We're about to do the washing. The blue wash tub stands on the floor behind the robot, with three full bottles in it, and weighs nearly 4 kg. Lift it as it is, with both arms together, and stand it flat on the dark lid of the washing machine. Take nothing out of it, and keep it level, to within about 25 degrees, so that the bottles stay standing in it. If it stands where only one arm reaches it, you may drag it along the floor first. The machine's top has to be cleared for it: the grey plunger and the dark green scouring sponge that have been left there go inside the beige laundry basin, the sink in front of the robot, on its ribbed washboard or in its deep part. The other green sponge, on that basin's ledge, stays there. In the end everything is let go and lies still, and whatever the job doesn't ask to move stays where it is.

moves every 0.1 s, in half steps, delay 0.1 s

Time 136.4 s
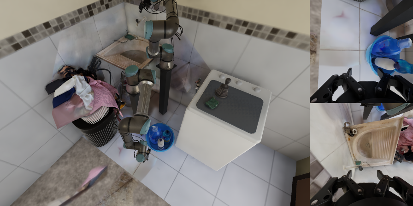C552 R474642644464587534433501426087 L483909383518591537550459576087

L553662657480480499500
L539622628484484498500
L526580586490490499500
L515544552493494500500
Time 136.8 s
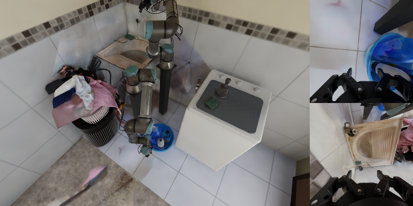C552 R474642644464587534433501426087 L490929401516594531543465583087

L508522526
L505510511
L502504503
hold
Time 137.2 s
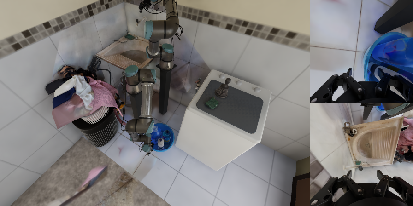C552 R474642644464587534433501426087 L491933405515594530542467585087

hold
hold
hold
L503510505502500499460
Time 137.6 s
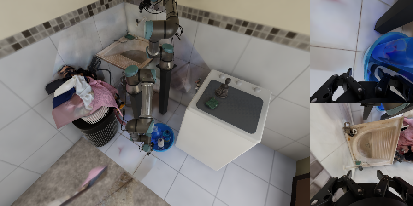C552 R474642644464587534433501426087 L491933405515594529541467585087

L507520510502500499460
L511528517502500499460
L514534522
L517538522500500500470
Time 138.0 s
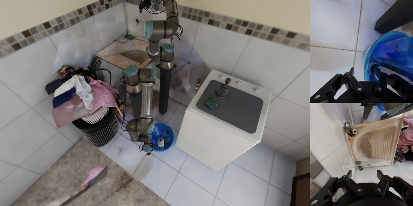C552 R474642644464587534433501426087 L492935406516594530541467585068

L518538524500500500485
L517538522
L513530520
L511528517
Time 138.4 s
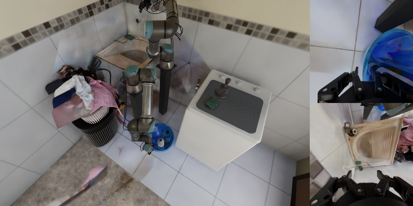C552 R474642644464587534433501426087 L494939409515594529541467585046

L509528513
L508526512
L507526510
L505524511
